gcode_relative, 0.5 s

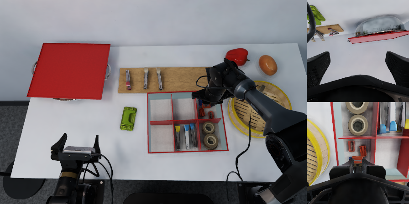R 324 -147 87, -1 1 -100, -3 100 1, 18. L 173 300 145, 93 3 -37, 2 99 12, 100. Camera 10 15 854, 38 6 -92, 2 -100 -5

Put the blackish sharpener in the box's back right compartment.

T1 G91 G1 X0.5 Y-0.5 Z-22.8 A0.1 B-0.2 C0.0 S0.0
